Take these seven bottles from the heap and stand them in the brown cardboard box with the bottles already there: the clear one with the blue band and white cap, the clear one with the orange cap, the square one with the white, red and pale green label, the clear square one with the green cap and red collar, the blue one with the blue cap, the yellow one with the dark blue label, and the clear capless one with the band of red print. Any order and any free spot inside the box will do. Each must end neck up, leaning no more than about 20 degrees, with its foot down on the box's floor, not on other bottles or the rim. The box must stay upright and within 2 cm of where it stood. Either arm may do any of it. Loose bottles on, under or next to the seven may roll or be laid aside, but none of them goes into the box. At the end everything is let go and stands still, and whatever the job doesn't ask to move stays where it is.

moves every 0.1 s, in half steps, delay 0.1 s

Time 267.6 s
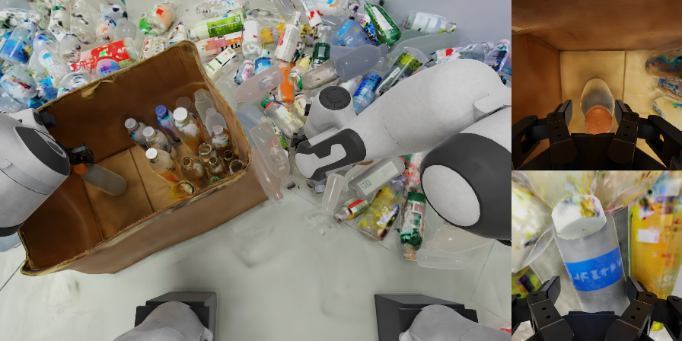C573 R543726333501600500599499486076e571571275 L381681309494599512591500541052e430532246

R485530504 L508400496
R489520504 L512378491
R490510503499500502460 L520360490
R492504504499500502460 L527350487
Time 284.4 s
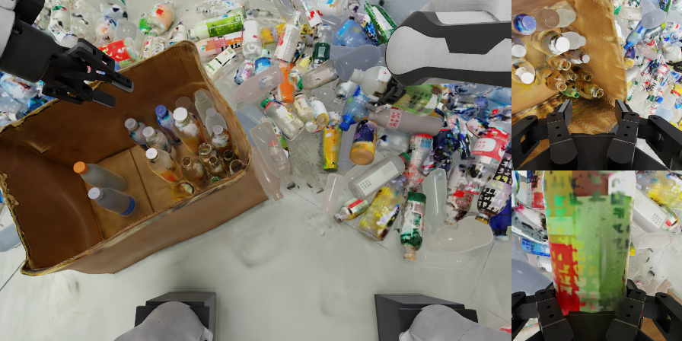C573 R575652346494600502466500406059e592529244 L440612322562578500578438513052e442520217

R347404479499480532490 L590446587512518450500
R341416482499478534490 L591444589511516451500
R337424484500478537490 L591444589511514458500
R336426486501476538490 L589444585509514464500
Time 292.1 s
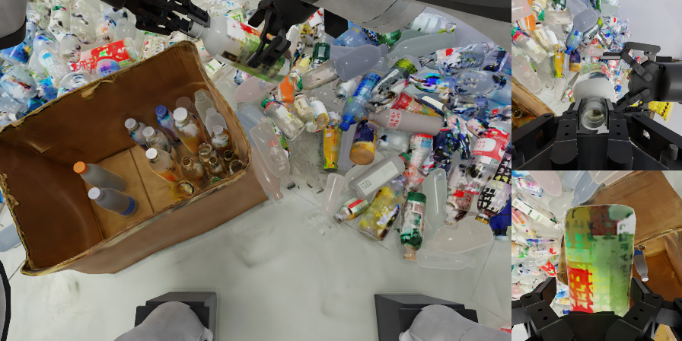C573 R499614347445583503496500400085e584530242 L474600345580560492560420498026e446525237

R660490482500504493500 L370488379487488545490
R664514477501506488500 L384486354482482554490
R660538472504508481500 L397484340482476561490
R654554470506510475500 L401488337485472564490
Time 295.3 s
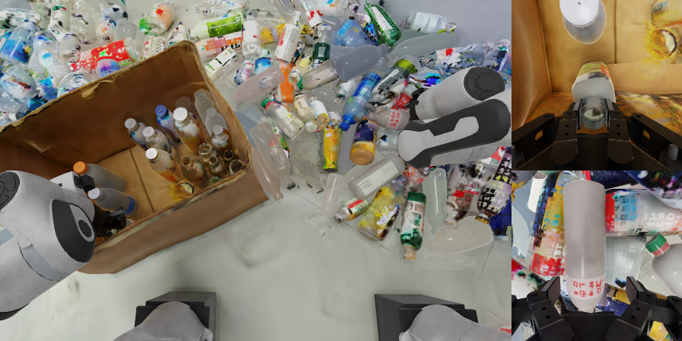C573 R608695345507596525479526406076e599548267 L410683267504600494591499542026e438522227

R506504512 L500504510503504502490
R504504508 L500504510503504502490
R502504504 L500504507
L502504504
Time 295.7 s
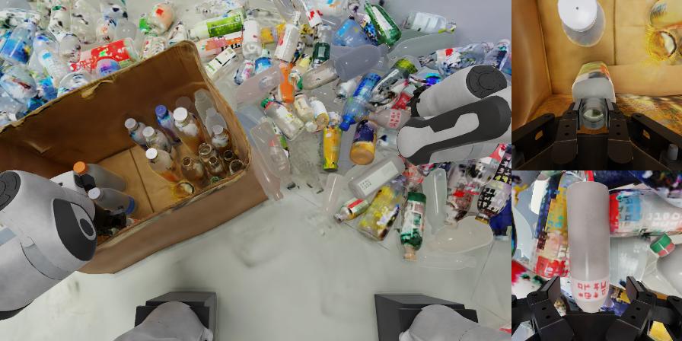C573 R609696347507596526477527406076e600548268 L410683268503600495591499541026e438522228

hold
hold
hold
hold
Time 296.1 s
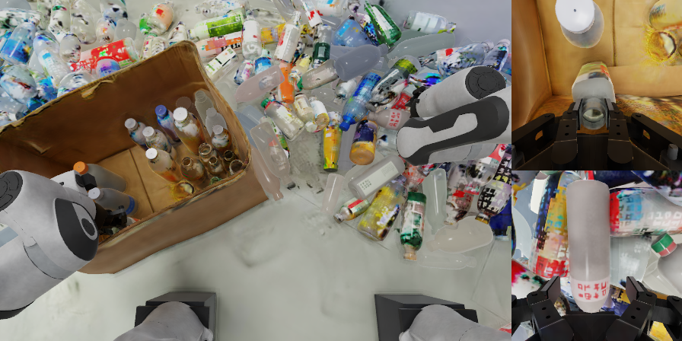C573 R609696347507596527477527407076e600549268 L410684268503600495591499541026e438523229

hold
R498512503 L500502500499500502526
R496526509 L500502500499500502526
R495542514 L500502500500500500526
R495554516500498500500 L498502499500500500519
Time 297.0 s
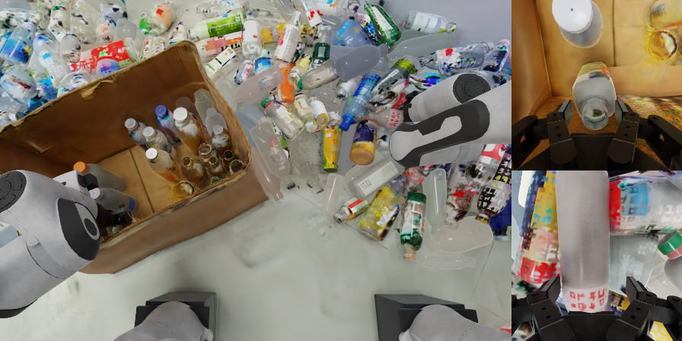C573 R608705348506596526478527406076e599555273 L410684268502600495592500540052e438523229

R501542508 L498452499
R501544506 L502430497
R501532506 L504398498
R501520506 L504374495
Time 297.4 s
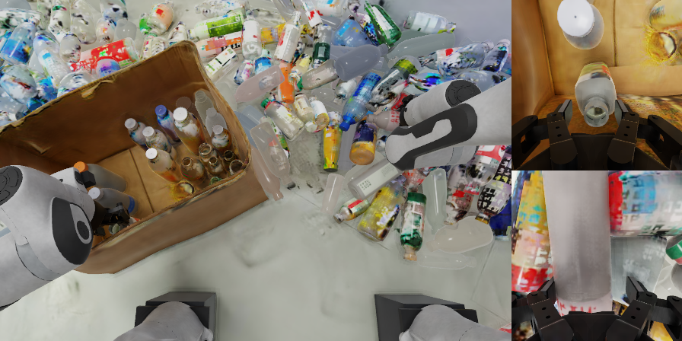C573 R608710349506596527478527406076e599560275 L409681269502600494592501540052e438522223

R500512503500500500460 L504354495
R502510501500500500460 L506342495
R502508501500500500460 L514340501
R503508500500500500460 L520340507
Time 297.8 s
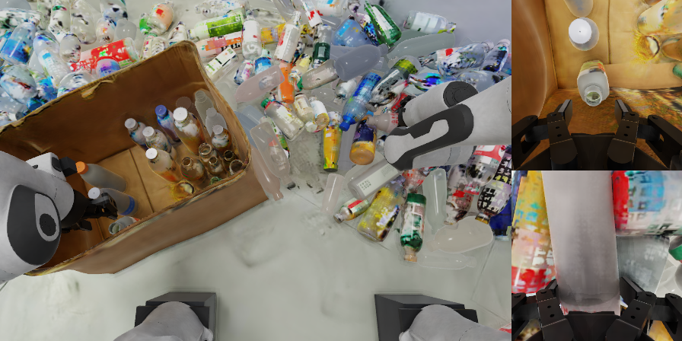C573 R608711349506596527478528406060e599561276 L410663271504600494591499541052e444520200

R501508498500500500460 L528348516503502500500
R502508497498500499460 L537356525502502494500
R502494497498500499460 L550368540500506483500
R502478494498500499460 L561378552499508474500
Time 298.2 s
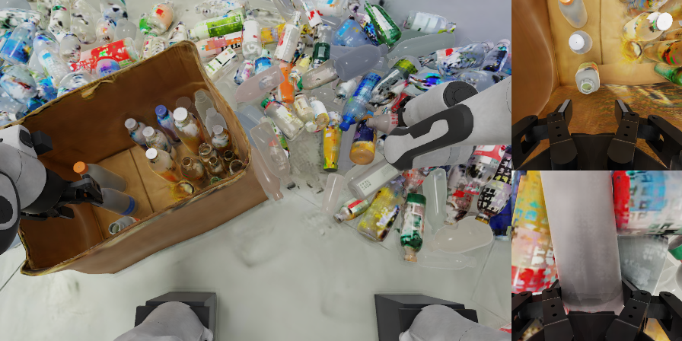C573 R608711349506596527478528406054e599561276 L413642275505600495592498539052e450523182

R500444490 L567392564501514466500
R501412486 L569404571501520458500
R500366480 L571420580501522451500
R500330473 L568432583501522448500
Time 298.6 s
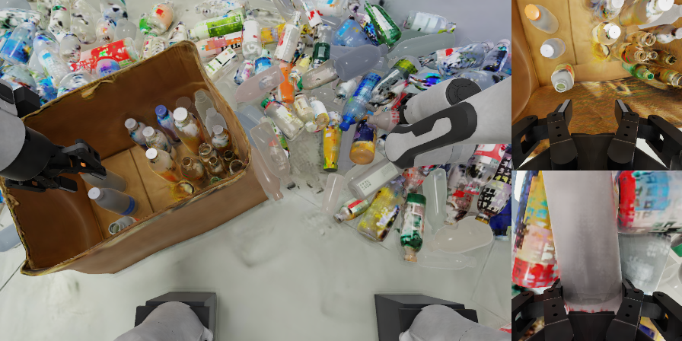C573 R608705351506596529478529407053e599556273 L425624287522597498592479533052e447523182

R495302466 L568444590501522448500
R489290462493500500490 L567452594502524450500
R469292457493498500490 L569456598505524449500
R452300454494498498490 L568458600505522449500
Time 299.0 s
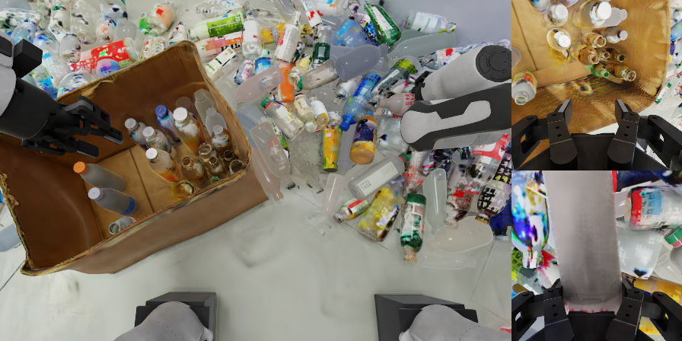C573 R607683353506596529478529407053e599542262 L435617299543590498588459524052e442521192

R424320451493496500490 L567458602508522449500
R404336451494496501490 L567456602510522450500
R383358453492496507490 L566456603511520451500
R372376455490494510490 L566454603514520451500
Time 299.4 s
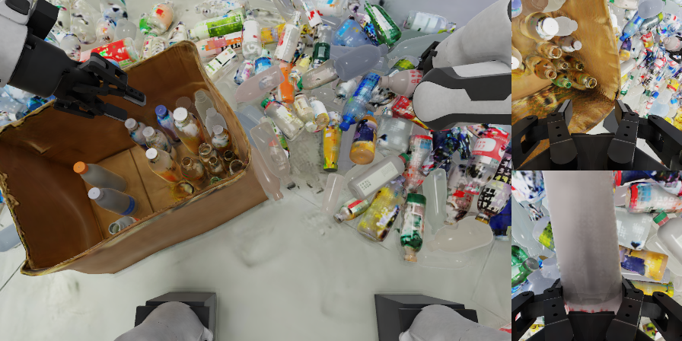C573 R594655352503596528482528406053e597529243 L449610316566575498575435513052e441520211

R360398457487494518490 L564454605514518453500
R350412464485492524490 L563452606516516455500
R343424471484490528490 L561454602513514462500
R341432477483488530490 L560454601511512468500
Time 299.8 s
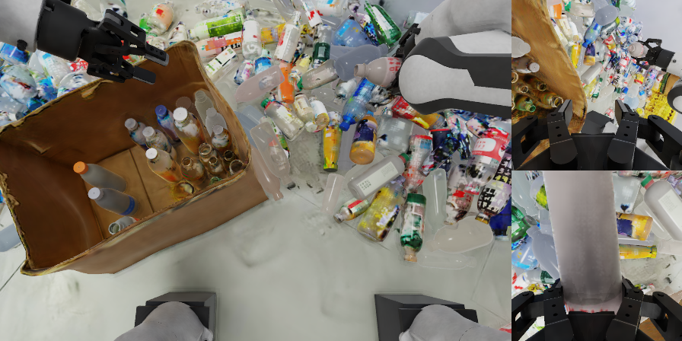C573 R574643349493597524483523404053e596525235 L459605330580560498560420504052e443521225

R341436480483488530490 L550458587508510479500
R340436481483486530490 L544460575506508485500
R339438486483486530490 L531464555504508491500
R337442489485486531490 L522468541503506492500
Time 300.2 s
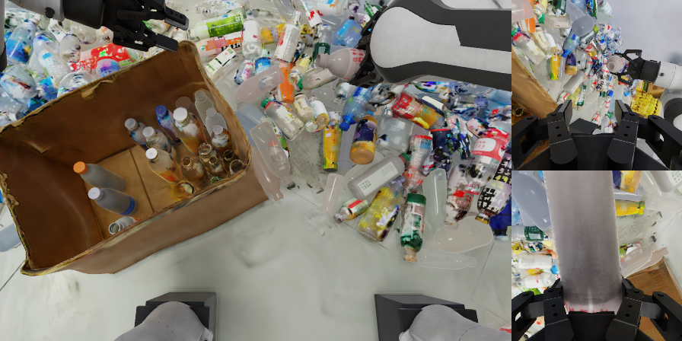C573 R549633347476596517486514402053e593525234 L468601343585552498552415500052e445525237

R334446492485486531490 L509472522501504496500
R333448494485486531490 L500476510
R335448495485486527490 L497478500
R335448495486488522490 L495478496
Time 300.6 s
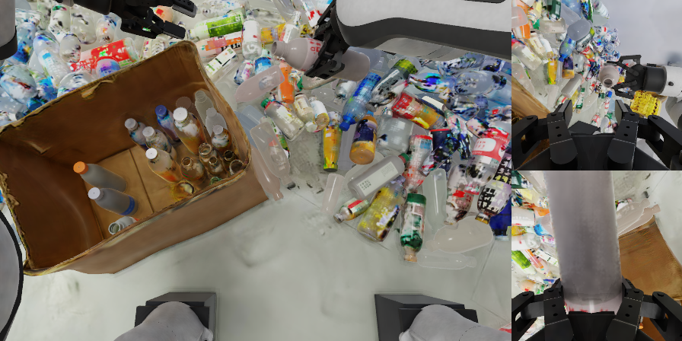C573 R524625346460591510490506401053e589526237 L470600348586552497552414497052e446526241

R349452495488490516490 L496480495
R362456495489494512490 L496480495
R394466496491498506490 L495482496
R421474496493500502490 L492486497
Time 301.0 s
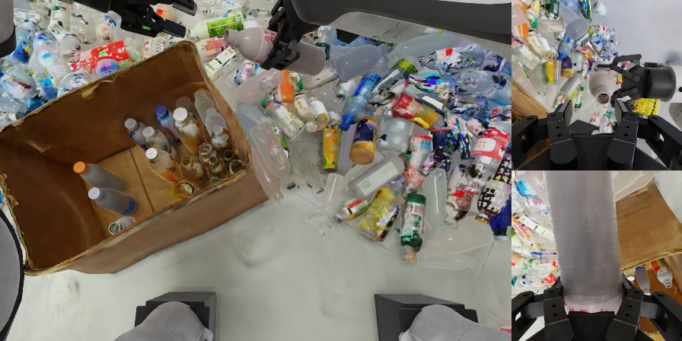C573 R502618346451587505496503400053e585530242 L471599347586551496551414498052e446526241

R455484497493502500490 L492492497
R481490496494502498490 L494496498
R496494492494502495490
R502494491494500495490
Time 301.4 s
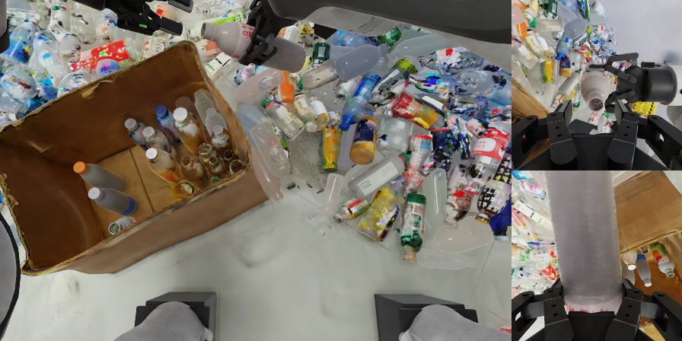C573 R494616347448586504496502400053e582532244 L470598347586550496550413498052e446526241

R503494490494500495490
R503494490494500495490
R504494491496500495490
R506498495
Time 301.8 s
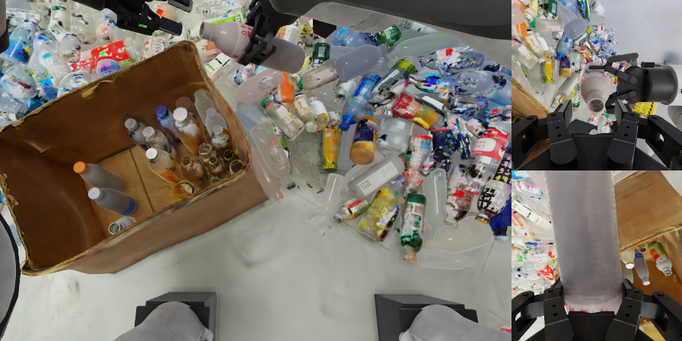C573 R493615346449586502496500400053e582532245 L469597347586550496550413498052e446526241

R505500496
R502500497
R501500496
hold
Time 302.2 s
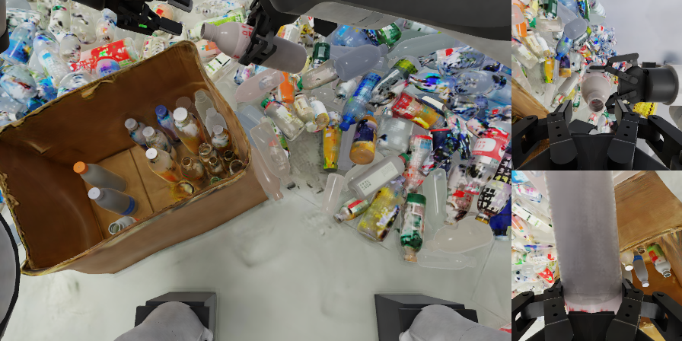C573 R494616346450587502496499400053e582532244 L469597347586550496550413498052e446526241

hold
hold
R503498500
R503498500
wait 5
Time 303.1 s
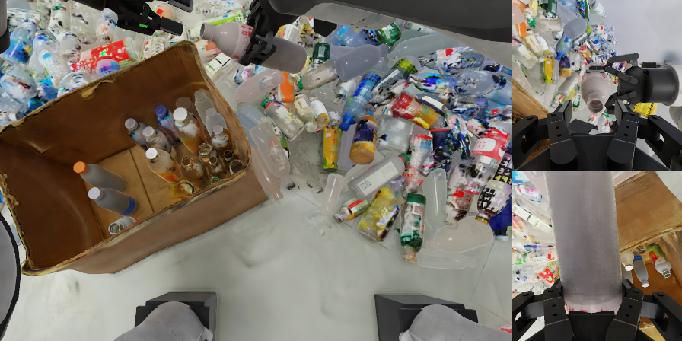C573 R494615346450587502496499400053e582532244 L470597347586550496550413498052e446526241

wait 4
L509504492503496500500
L516506485504494501500
L529512481511484506500
L541516478515478506500
L550520480515480506500
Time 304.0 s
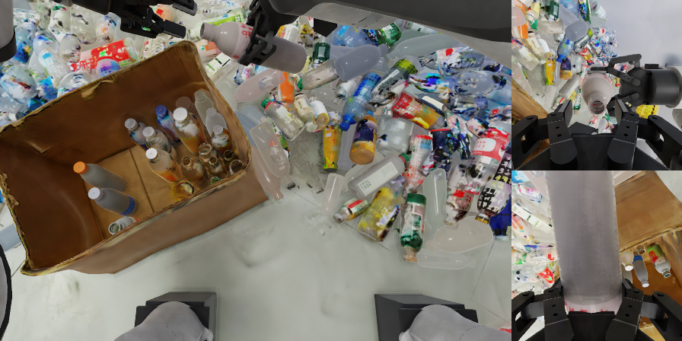C573 R494615346450587502496499400053e582532244 L472599347586551500551414498052e446525238

L554522480512486504500
L548524486509492502500
L539524494506494502500
L524518498504496501500
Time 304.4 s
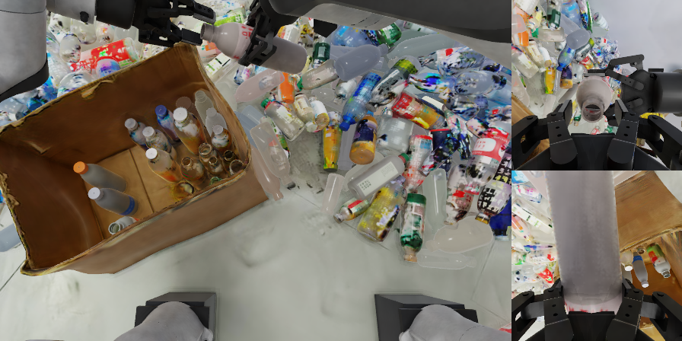C573 R494615346450587502496499400053e582532244 L480602344585553509553415499052e447522230

L512512501
L504504501506500502460
L500502503506500502460
L500500503506500502460
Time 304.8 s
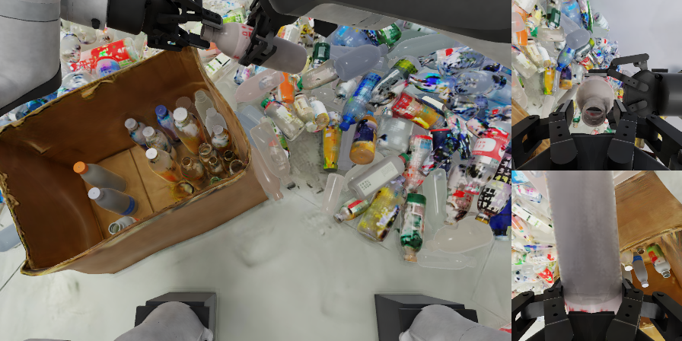C573 R494615346450587502496499400053e582532244 L481603344585552509553415499044e447522230

L500502503506500502461
L502502501504500501471
L502502501502500501475
L502502501502500501476
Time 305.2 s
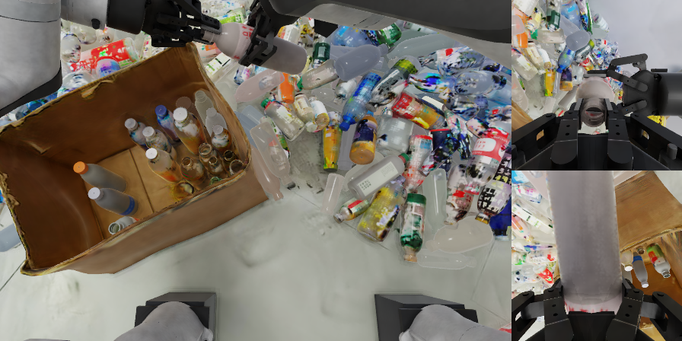C573 R494616346451587502496499400053e582532244 L481603344584553510553415498024e447522230

L500502500502500501476
hold
hold
hold
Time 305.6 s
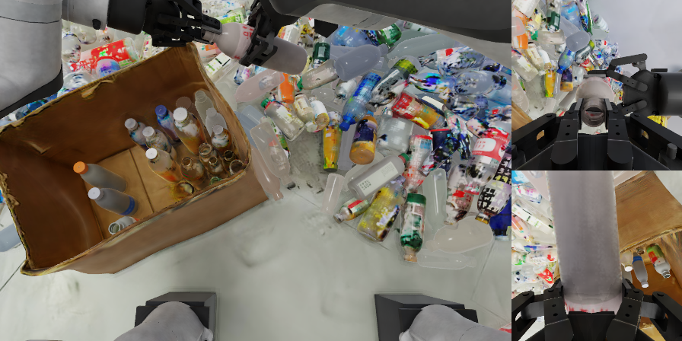C573 R494616346451587502496499400053e582532244 L481603344584553511553416497023e447522229

hold
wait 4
R497498500500502500532
R497498500500502500532
R497498500500502500532
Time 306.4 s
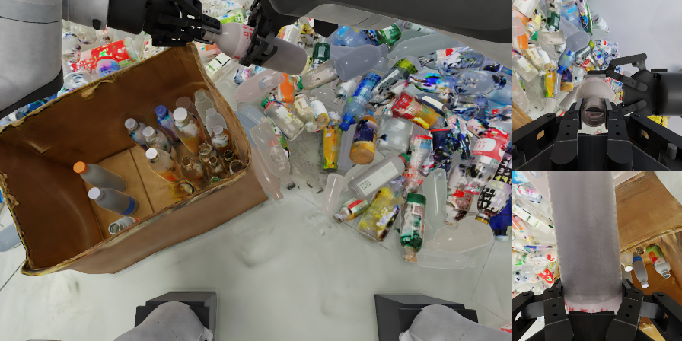C573 R494616346451587502496500400056e582532244 L481603344584553511554416497023e447522229

R500500500500502500525
R500502500500502500516 L500496503
R502504501500502500507 L500494503
R502506501 L500494503
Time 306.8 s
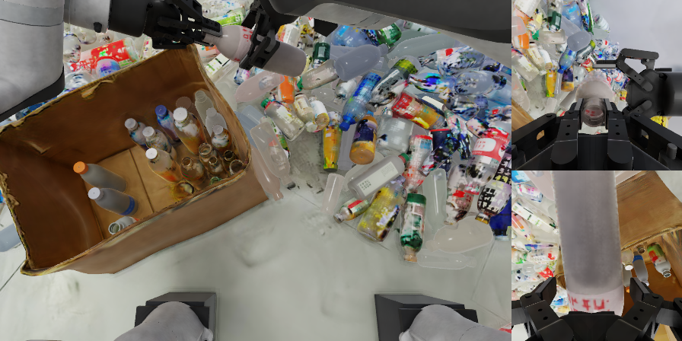C573 R494615346450587502496500400085e582531244 L481604344584553511554416497023e447522229

R501506498 L500494503
R501506498 L500494503
L500494503
L500496503
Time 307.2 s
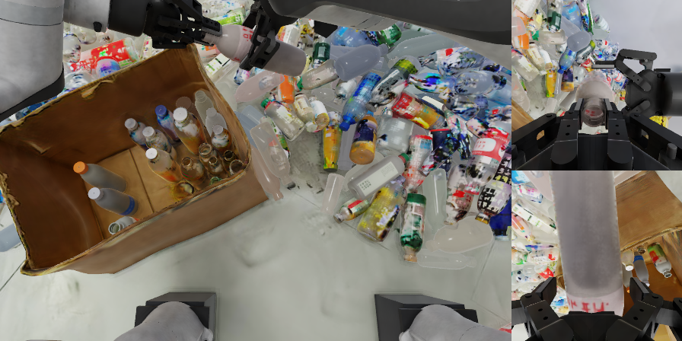C573 R494615346450587502495500400084e582531244 L481604344584553511554416497023e447522229

hold
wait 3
R510492500 L483498500
R520484500 L467494501
R547474497 L430488490495500504490
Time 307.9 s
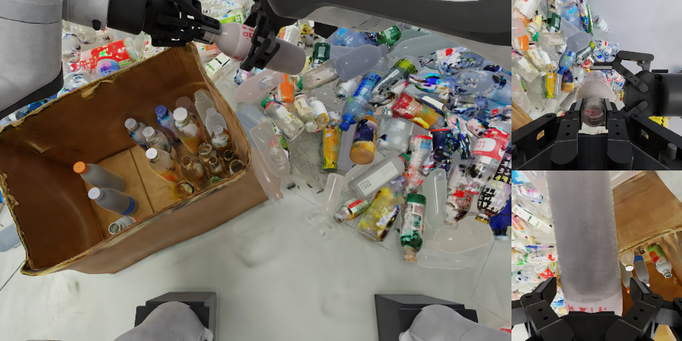C573 R494615346450587503495500400084e583531243 L481603345584553511554416497023e447522229

R574466495 L396486483494498508490
R613474489498496499500 L377486458487494528490
R640484479500492497500 L371486439481490543490
R652516473503482490500 L389480421477486555490
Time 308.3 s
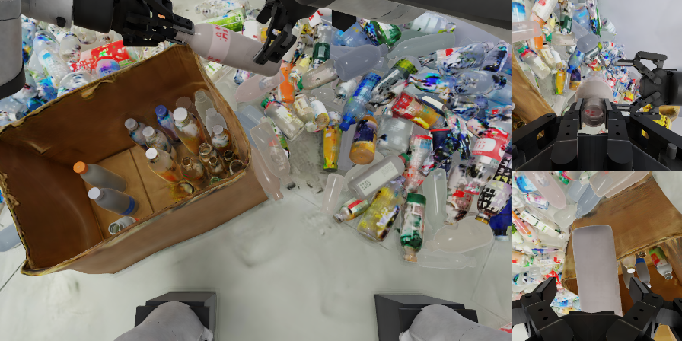C573 R503612347451587504494501400084e586529241 L467602343580559511559419501023e445521227

R652542466506474485500 L409476415478482561490
R641568460509462477500 L420480413481478563490
R634582460514452471500 L425488410484478563490
R627586462515446466500 L426496408484476563490
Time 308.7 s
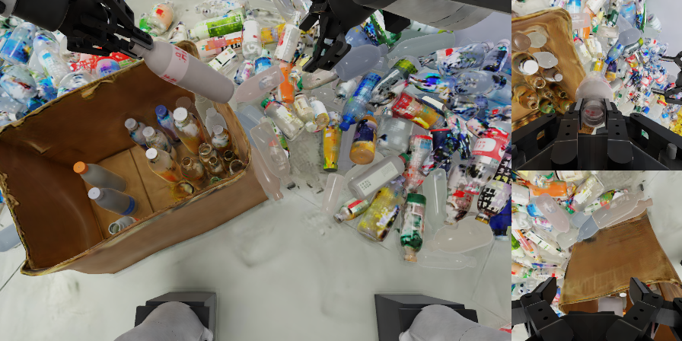C573 R525618345458591503505506400084e591526236 L451599332559581507579441515023e443520215

R623584469518442466500 L423502409486474562490
R621580475517440467500 L419510411490474564490
R621580478517438467500 L419516411491474566490
R623578479514436468500 L411534405494474562490
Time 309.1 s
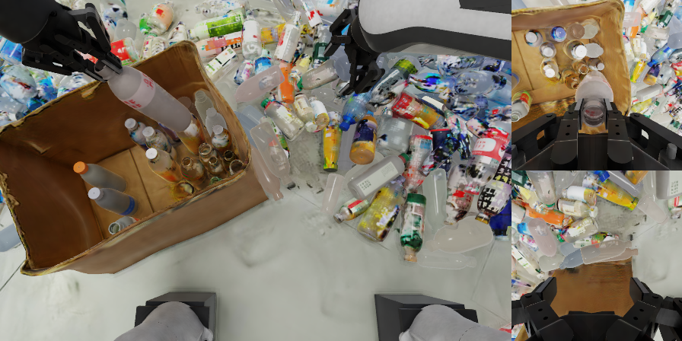C573 R544634340476597501537510408084e593525235 L438598319526597503592474530023e444519200

R624578480511436468500 L404552397496476559490
R624582480508434469500 L406590398501482543490
R625586483504434471500 L414622401503490527490
R620598486502432477500 L435654420504496515490
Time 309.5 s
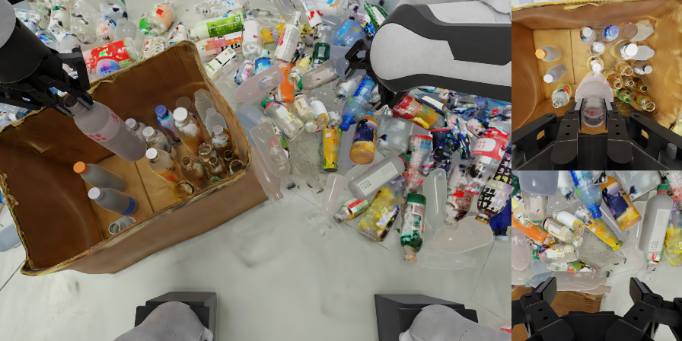C573 R560644337490600500562506422084e594525236 L426605308504600501592496540023e446520191

R614610490501432481500 L452676437504498508490
R604628494501432488500 L474686461504502505490
R592640496499436494500 L487692478502506504490
R573650499500444497500 L493694490502506504490
